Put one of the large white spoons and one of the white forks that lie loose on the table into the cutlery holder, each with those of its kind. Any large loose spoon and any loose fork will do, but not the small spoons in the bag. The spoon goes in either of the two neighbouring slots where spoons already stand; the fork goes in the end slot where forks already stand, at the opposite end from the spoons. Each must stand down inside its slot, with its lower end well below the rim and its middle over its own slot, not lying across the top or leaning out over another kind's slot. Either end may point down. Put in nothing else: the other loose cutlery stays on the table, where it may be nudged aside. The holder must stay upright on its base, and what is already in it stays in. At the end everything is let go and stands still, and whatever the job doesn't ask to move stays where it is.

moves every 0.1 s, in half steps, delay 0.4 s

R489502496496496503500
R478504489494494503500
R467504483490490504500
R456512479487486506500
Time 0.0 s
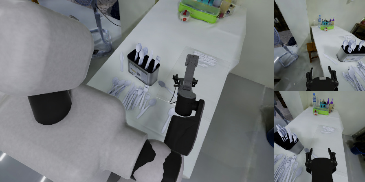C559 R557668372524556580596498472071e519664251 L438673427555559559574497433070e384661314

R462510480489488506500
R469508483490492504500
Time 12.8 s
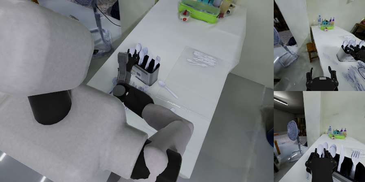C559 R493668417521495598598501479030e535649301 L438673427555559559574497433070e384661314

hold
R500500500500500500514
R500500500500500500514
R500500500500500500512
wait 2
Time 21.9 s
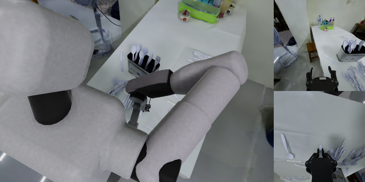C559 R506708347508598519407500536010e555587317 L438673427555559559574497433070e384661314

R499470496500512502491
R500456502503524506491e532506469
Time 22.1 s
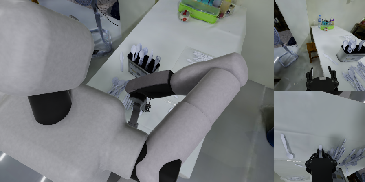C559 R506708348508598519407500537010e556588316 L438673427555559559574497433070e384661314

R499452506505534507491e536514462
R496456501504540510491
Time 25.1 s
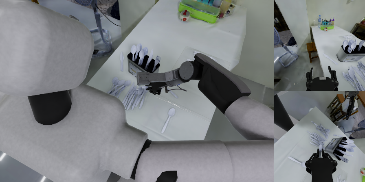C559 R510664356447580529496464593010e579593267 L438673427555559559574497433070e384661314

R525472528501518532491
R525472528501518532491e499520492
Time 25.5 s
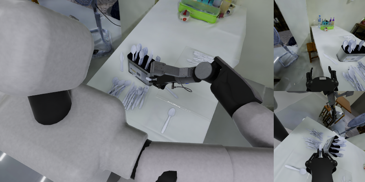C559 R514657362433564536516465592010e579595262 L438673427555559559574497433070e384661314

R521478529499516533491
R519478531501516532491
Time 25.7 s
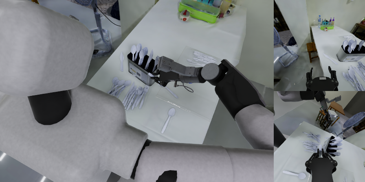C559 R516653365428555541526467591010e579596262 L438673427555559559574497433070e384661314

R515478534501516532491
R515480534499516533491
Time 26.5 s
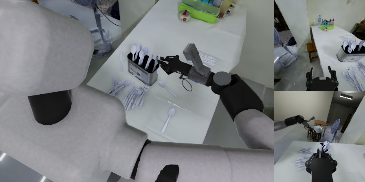C559 R523641378422516560559488580010e578603264 L438673427555559559574497433070e384661314

R484530529499502506491
R486540516
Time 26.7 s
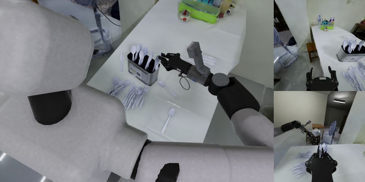C559 R524639383424507564564495577010e578605267 L438673427555559559574497433070e384661314

R491558506e488536516
R492570501e486542514
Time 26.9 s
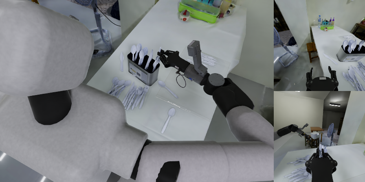C559 R523640388425502567567499575010e577607271 L438673427555559559574497433070e384661314

R492574499
R492568499
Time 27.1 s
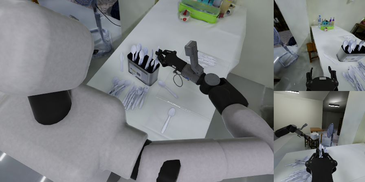C559 R522643390426501567567500574010e577610274 L438673427555559559574497433070e384661314

R494546499
R496538499
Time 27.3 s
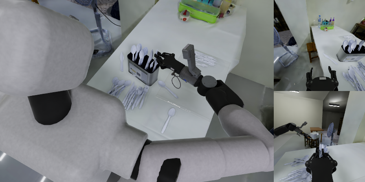C559 R521647391426501567567500574010e576612275 L438673427555559559574497433070e384661314

R496534499
R495536497
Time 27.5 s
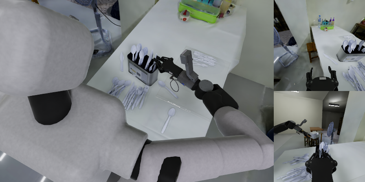C559 R520654391426501567567500574010e574616277 L438673427555559559574497433070e384661314

R496530499
R496524499
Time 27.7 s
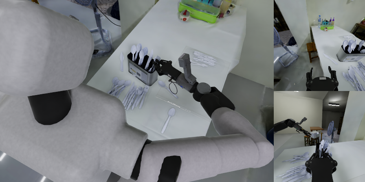C559 R520659391426501567567500574010e573619279 L438673427555559559574497433070e384661314

R496520499
R498518498
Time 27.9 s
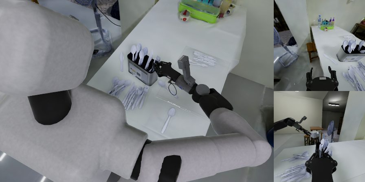C559 R520663391426501567567500574010e572620280 L438673427555559559574497433070e384661314

R498518498
R498518498
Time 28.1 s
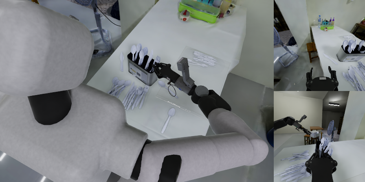C559 R519665391426501567567500574010e571621280 L438673427555559559574497433070e384661314

R498516498
R498510498
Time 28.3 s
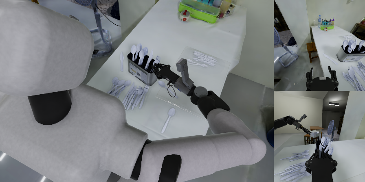C559 R519667391426501567567500574010e571622281 L438673427555559559574497433070e384661314

R498504500
hold
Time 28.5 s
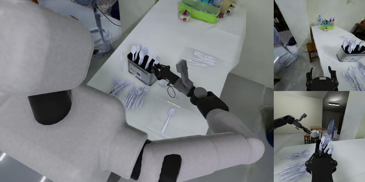C559 R519668391426501567567500574010e570623281 L438673427555559559574497433070e384661314

hold
hold
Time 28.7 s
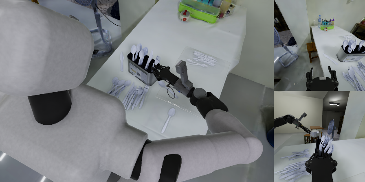C559 R519670391426501567567500574010e570624282 L438673427555559559574497433070e384661314

R500502500500500500515
R500502498500500500515
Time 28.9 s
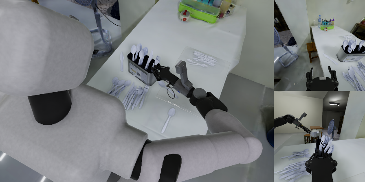C559 R519670391426501567567500574010e570624282 L438673427555559559574497433070e384661314

R500500498500500500511
hold
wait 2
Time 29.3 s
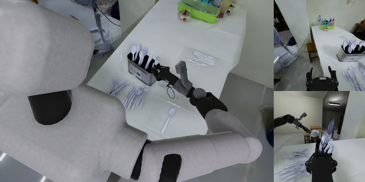C559 R519670391426501567567500574017e570624282 L438673427555559559574497433070e384661314

hold
R507498495
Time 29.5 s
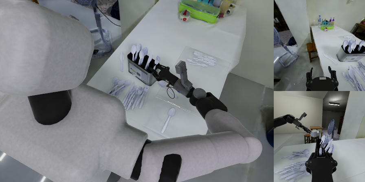C559 R519670391426501567567500574023e570624282 L438673427555559559574497433070e384661314

R514494488
R527486478
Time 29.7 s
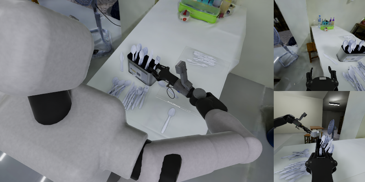C559 R519670391426501567567500574023e570624282 L438673427555559559574497433070e384661314

R536478470
R541468467
R543460467
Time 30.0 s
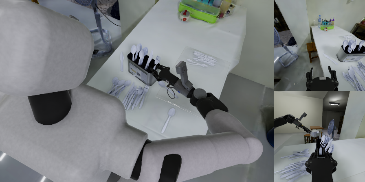C559 R519670390426501567567500574023e570623281 L438673427555559559574497433070e384661314

R543452467502500500540
R543446467502500500540
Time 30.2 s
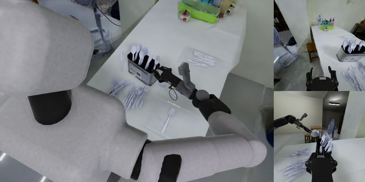C559 R522669387426501567567501574023e572622279 L438673427555559559574497433070e384661314

R534452474502500500534
R528460483502502498516
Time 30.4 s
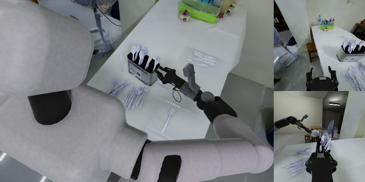C559 R526666384426501567567501574023e573620275 L438673427555559559574497433070e384661314

R513476492502500498506
R506488499
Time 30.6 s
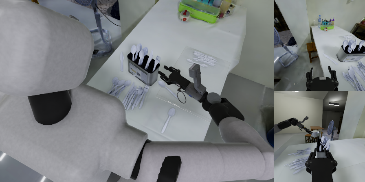C559 R530661380426501567567501574045e575617270 L438673427555559559574497433070e384661314

R500494502
R500496502
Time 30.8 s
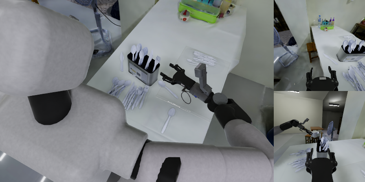C559 R533657377426501567567501574066e576614267 L438673427555559559574497433070e384661314

R500496502
R500496502
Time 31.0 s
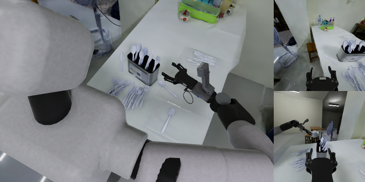C559 R535656376426501567567500574070e576613265 L438673427555559559574497433070e384661314

R500496502
hold
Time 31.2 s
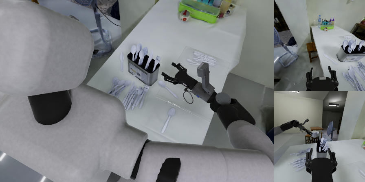C559 R534656376426501567567500574070e577613265 L438673427555559559574497433070e384661314

hold
hold
hold
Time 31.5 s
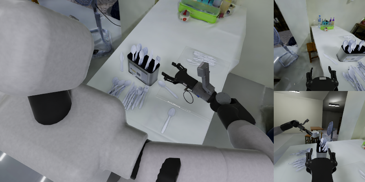C559 R535655377426501567567500574070e577613265 L438673427555559559574497433070e384661314

hold
hold
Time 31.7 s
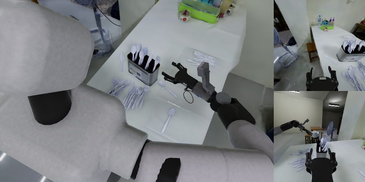C559 R535655377426501567567500574070e577613265 L438673427555559559574497433070e384661314

hold
hold
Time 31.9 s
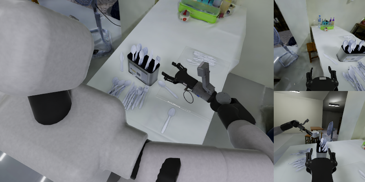C559 R535655377426501567567500574070e577613266 L438673427555559559574497433070e384661314

hold
hold
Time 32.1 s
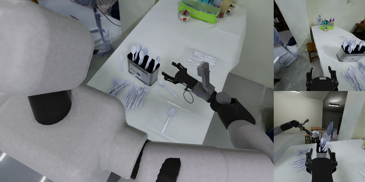C559 R535655377426501567567500574070e577613266 L438673427555559559574497433070e384661314

hold
hold
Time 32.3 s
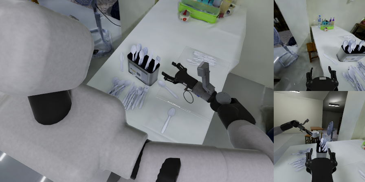C559 R535655377426501567567500574070e577613266 L438673427555559559574497433070e384661314

hold
